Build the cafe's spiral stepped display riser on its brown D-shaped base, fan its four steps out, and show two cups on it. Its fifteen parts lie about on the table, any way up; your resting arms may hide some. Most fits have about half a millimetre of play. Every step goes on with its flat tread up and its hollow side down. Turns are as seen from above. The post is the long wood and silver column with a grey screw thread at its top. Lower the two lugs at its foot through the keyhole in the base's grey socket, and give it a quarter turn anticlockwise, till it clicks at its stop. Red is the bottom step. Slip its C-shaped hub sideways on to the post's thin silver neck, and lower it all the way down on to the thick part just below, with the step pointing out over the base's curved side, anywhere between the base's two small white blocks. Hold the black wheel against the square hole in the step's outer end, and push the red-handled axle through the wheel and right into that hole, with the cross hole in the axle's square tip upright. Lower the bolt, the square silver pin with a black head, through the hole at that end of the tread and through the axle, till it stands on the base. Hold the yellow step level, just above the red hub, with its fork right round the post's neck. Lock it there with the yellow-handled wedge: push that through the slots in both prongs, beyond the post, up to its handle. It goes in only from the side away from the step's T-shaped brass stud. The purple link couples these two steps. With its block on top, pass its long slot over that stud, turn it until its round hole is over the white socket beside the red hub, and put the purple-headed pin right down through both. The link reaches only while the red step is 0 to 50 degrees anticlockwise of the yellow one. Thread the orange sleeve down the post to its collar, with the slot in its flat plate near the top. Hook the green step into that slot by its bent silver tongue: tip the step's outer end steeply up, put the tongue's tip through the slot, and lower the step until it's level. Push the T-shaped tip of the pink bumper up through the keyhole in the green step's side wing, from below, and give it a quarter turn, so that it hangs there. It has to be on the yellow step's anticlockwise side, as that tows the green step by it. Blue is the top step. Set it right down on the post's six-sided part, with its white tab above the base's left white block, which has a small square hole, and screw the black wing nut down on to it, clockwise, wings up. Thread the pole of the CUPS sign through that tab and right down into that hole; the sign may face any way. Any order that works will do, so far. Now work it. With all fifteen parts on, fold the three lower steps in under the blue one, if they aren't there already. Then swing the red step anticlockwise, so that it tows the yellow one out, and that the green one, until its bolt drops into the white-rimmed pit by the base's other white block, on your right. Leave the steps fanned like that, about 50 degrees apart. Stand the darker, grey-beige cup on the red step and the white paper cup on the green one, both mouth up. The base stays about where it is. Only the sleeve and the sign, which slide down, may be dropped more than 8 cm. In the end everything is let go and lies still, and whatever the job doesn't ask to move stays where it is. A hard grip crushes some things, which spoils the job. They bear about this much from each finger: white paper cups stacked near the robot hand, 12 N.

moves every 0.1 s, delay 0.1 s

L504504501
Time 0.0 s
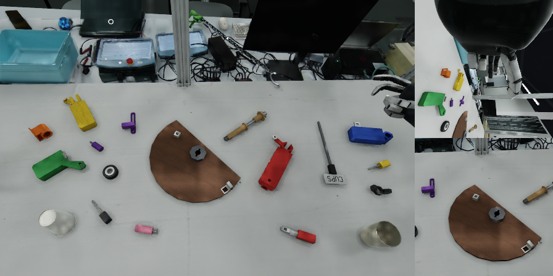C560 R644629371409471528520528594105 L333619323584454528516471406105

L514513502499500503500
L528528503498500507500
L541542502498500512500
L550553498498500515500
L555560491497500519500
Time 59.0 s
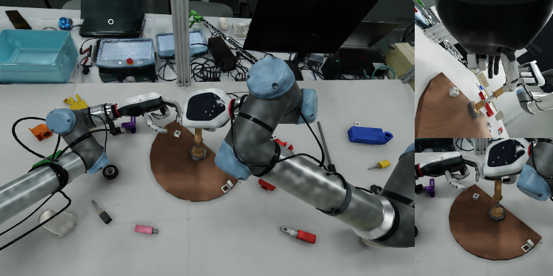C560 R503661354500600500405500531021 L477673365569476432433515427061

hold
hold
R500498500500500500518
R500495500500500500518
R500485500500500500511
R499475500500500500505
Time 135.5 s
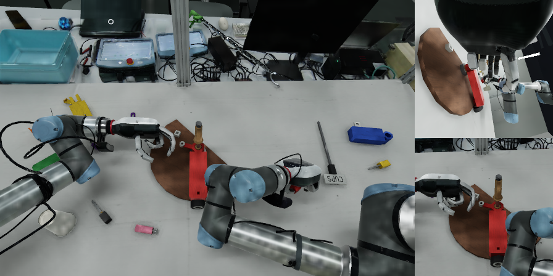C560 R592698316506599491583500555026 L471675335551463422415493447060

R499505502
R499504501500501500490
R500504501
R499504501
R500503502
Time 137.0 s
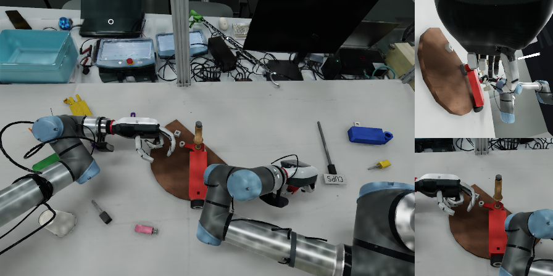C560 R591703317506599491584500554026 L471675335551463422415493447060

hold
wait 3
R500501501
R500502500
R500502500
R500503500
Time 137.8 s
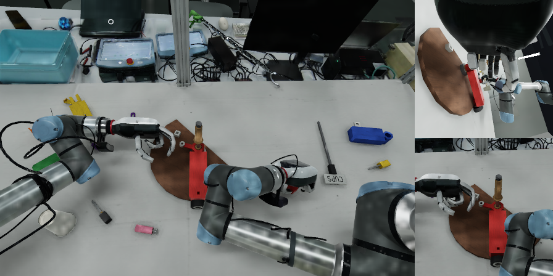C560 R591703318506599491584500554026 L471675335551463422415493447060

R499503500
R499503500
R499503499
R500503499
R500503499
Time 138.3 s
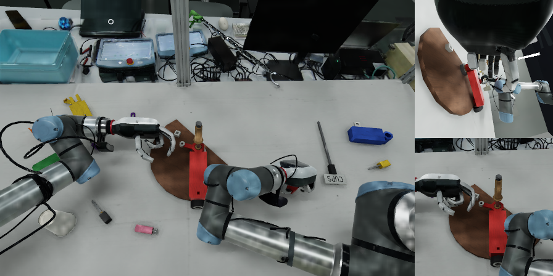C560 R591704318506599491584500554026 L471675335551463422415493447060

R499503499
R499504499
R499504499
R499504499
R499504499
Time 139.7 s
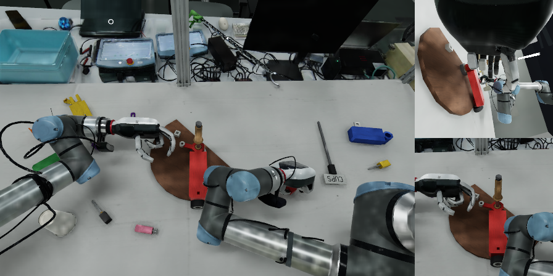C560 R591707318506599491584500554026 L471675335551463422415493447060

R500501499500500500508
hold
hold
hold
R500499500500500500512
R500497500500500500512
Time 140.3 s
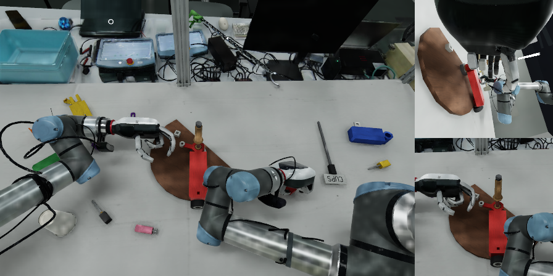C560 R591707318506599491584500554027 L471675335551463422415493447060

R499485501500500500508
R499474502500500500505
R500467504
R501467505
R501467504
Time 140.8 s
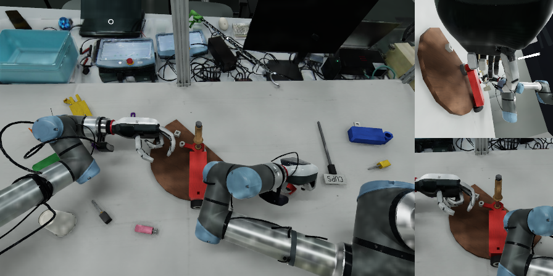C560 R590699318505599491584500554033 L471675335551463422415493447060

R500466504
R501478503
R501489503
R502498502
R502498502
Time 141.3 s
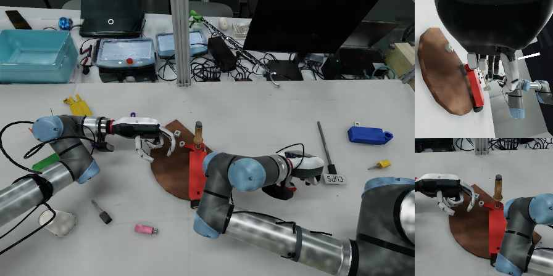C560 R590689319506599491584500554033 L471675335551463422415493447060

R502498501
R501499501
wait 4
R505477498496497504510
R510454496491494508510
R515443494488490511507
R515451494487488511505
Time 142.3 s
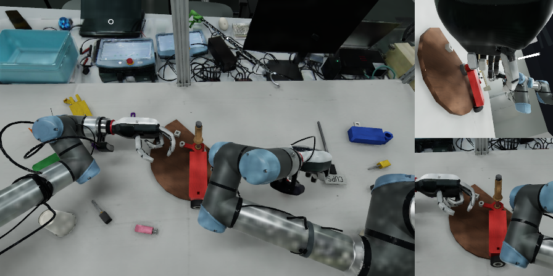C560 R592679319500599485581509558038 L471675335551463422415493447060

R514471495488485510500
R512485497489484510500
R510503497490483510500
R509509498491483510500
R508515498492485508500
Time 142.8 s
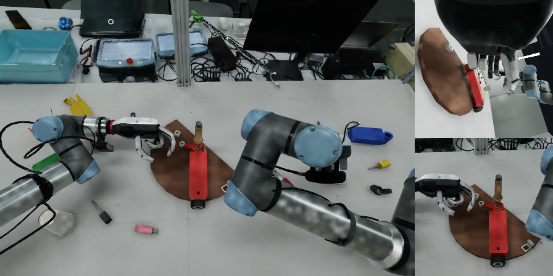C560 R597669317490594467562532571038 L471675335551463422415493447060

R507516499494487507500
R506517499495488506500
R504511499497492504500
R504511499496492504500
R503512499496492504500
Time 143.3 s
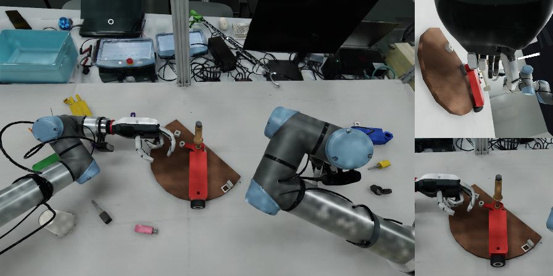C560 R600676317488590457545543578039 L471675335551463422415493447060

R505516499495488506500
R503512499497492504500
R504512500497491505500
R504513500496490505500
R506516499495487506500
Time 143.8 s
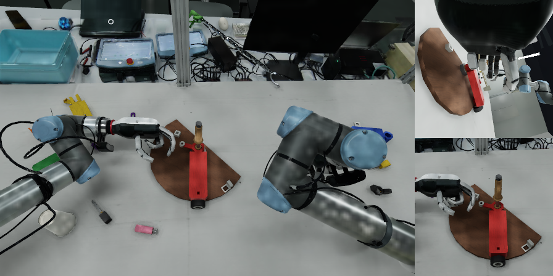C560 R601681317488586451530550581039 L471675335551463422415493447060

R505516499496486506500
R504516500497484506500
R504513500498487505500
R504512501498485505500
R504513501498483506500
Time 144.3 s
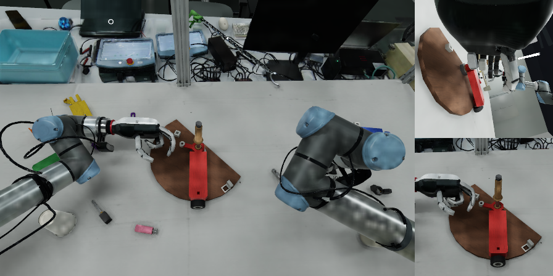C560 R603688317492583444507556582039 L471675335551463422415493447060

R504512502499479507500
R503511502500479507500
R502507503501479507500
R502506504502479507500
R502504504503480507500
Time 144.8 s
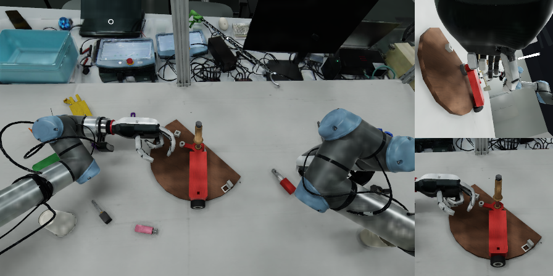C560 R604692319501582443476555580039 L471675335551463422415493447060

R502504504504480506500
R502503503504479506500
R501503503504479506500
R501502503504479506500
R500501504505480506500
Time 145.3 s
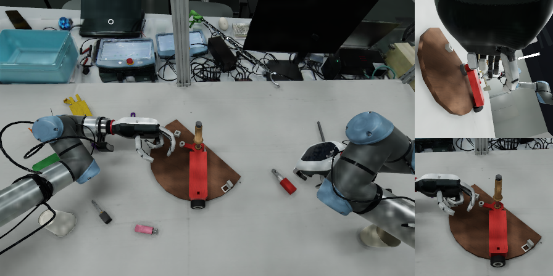C560 R605694321510586450446547570039 L471675335551463422415493447060

R500498503506479506500
R500497502506480506500
R499495501507480505500
R498494501508481505500
R497491501509480506500
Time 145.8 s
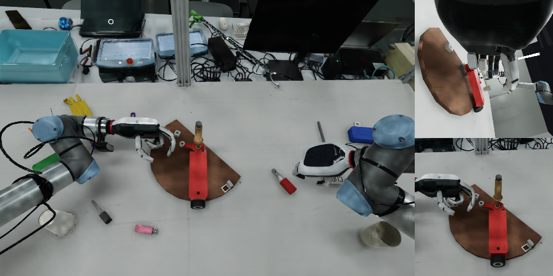C560 R604693322516592463423535553039 L471675335551463422415493447060

R497490501510481506500
R496487500511481505500
R495486499511482505500
R495484499512482505500
R496484499512483506500
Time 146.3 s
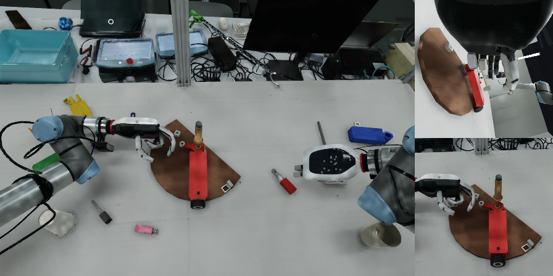C560 R602687323516597484408520532039 L471675335551463422415493447060

R495484498512482505500
R495484498512482505500
R495484498512482505500
R495484499512483506500
R495485499512483505500
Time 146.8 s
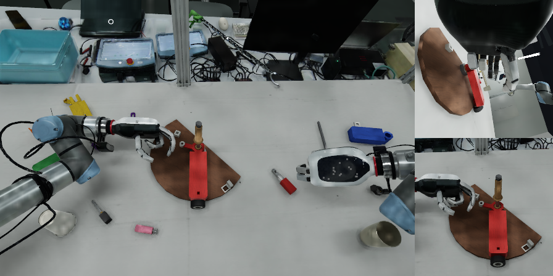C560 R600680323509599506401508508039 L471675335551463422415493447060

R495487498513483505500
R496491497513483505500
R495495496513483506500
R496503495513483505500
R496508494513483505500
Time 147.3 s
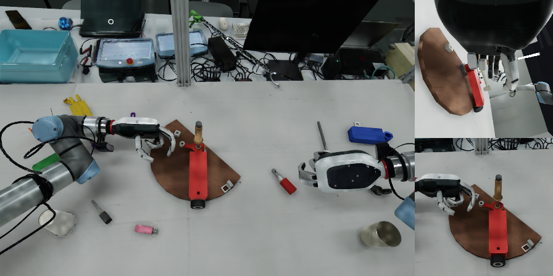C560 R597675322496596527402500483039 L471675335551463422415493447060

R496514494511486504500
R497516494509489504500
R497517494508491504500
R498515494507493503500
R498515494506494502500
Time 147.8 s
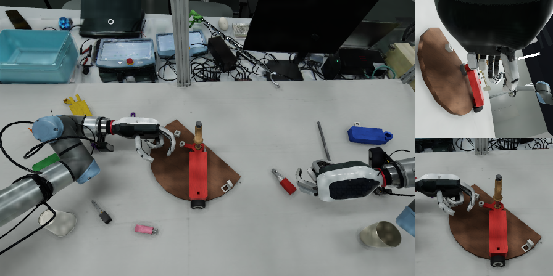C560 R596681320483590541407498464039 L471675335551463422415493447060

R499516495505495502500
R499517495505495502500
R499516495504495502500
R498515495504495502500
R499514495504495502500
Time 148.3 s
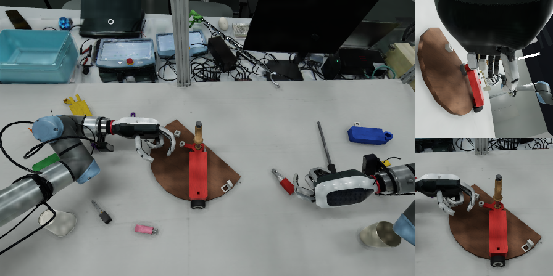C560 R595687319476585546410499457039 L471675335551463422415493447060

R498511496503497501500
R498509497503497501500
R499509497502498501500
R498509496503497501500
R498508496502498501500
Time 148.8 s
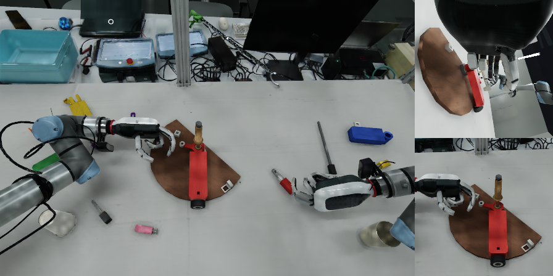C560 R594691317472583549412499452039 L471675335551463422415493447060

R499508497502497501500
R499508498502498501500
R499507498502498501500
R499506497
R500506497501498500500
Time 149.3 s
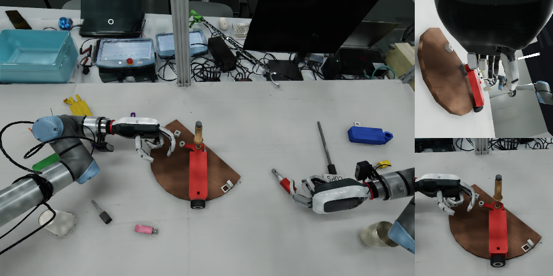C560 R594694317470580551414499450039 L471675335551463422415493447060

R499505497
R499505498501498500500
R499504498
R499504498501498501500
R499504497
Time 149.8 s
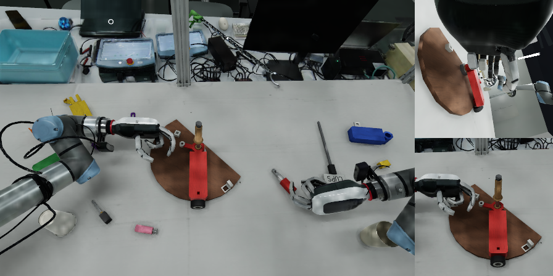C560 R594696316468580552415500448039 L471675335551463422415493447060

R499504498
R499504498501499500500
R499504498
R499504498
R499504498501499501500
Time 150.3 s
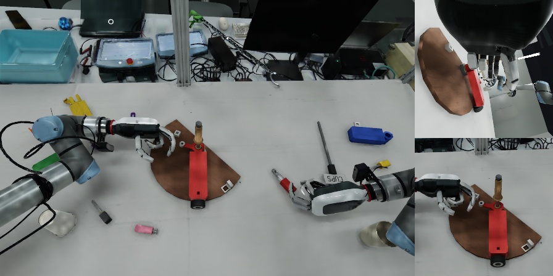C560 R594697316467578553415500447039 L471675335551463422415493447060

R499504498
R499504498
R499503498500499500500
R499503498
R499501498
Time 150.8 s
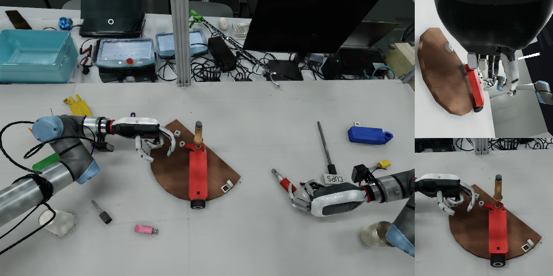C560 R594698316466578553416500446039 L471675335551463422415493447060

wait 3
R500502500
R499502500
R499503501
R498502501
R498503501
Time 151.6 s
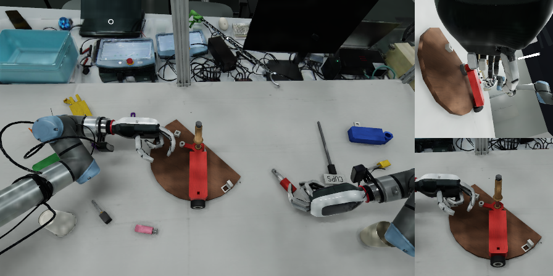C560 R593699316466578553416500446039 L471675335551463422415493447060

R498503501
R499503501
R499503502
R499502502
R498502502
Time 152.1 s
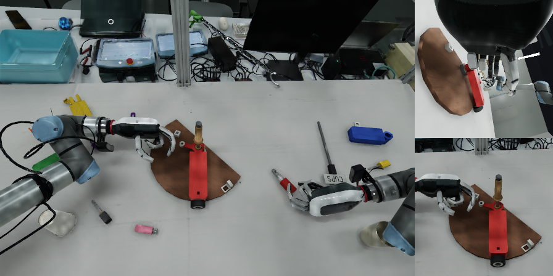C560 R593700316466578553416500446039 L471675335551463422415493447060

R499501501
R499502501
R499502501500499500500
R498503501
R498502501
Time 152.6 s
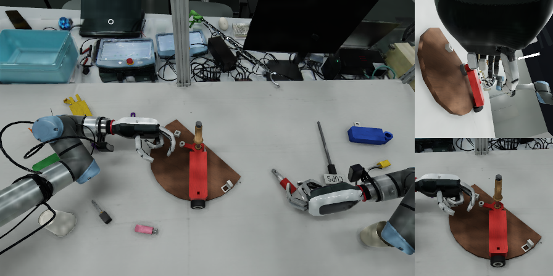C560 R592701317465578553416500445039 L471675335551463422415493447060

R499502502
R499502502
R499502502
R499502502
R498502502
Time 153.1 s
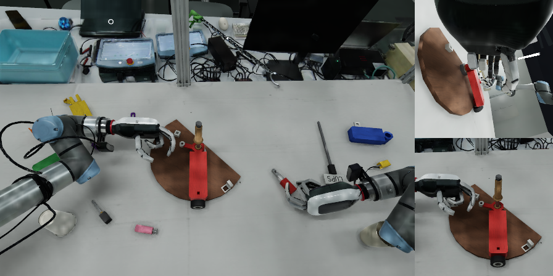C560 R592702317465578552417500445039 L471675335551463422415493447060

R498503502
R498502501
R499502501
R499502501
R499502501
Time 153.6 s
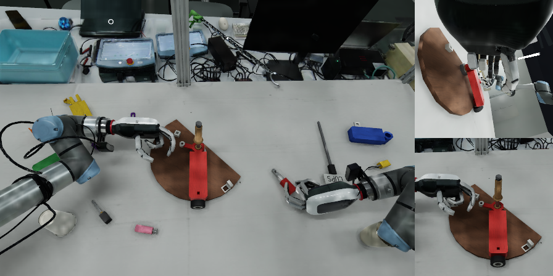C560 R592703318465578553417500445040 L471675335551463422415493447060

R499503501
R498502501
R498503502
R498502502
R499503502
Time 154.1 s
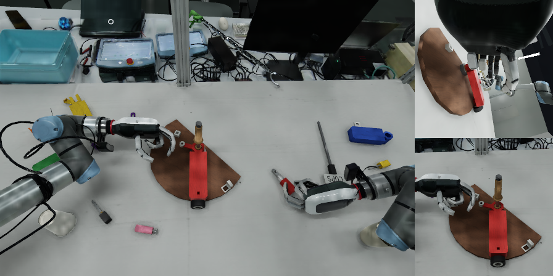C560 R591704319465578553417500445040 L471675335551463422415493447060

R498502501500499500500
R498502501
R498501501
R500501502
R500502502
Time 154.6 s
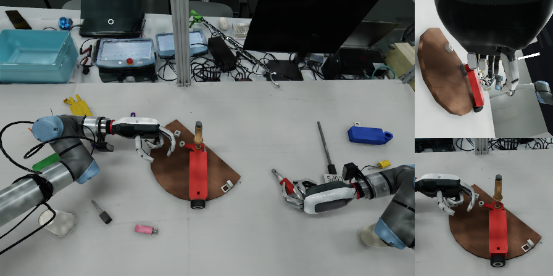C560 R591705319465578552417500444040 L471675335551463422415493447060

R499502502
R499502502
R498502502
R499503502
R498502502
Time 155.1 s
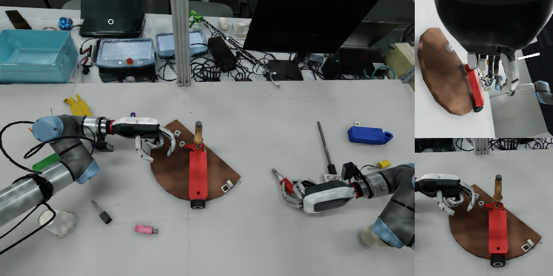C560 R590706320465578552417500444040 L471675335551463422415493447060

R499503501
R499502501
R499502501500499500491
R498501501500499500491
R499501501500500500495
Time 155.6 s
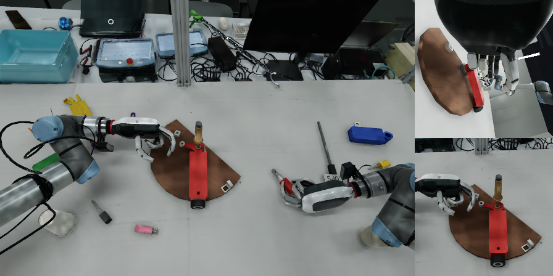C560 R590706320465578552417500444039 L471675335551463422415493447060

R499501502
R499502502
R499503501
R499502500
hold
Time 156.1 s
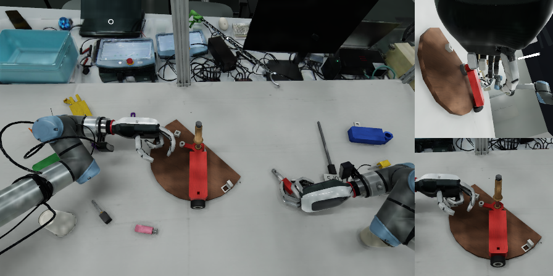C560 R590707321465578552417500444036 L471675335551463422415493447060

hold
hold
R500500500500500500467
R500500500500500500467
R500500500500500500480
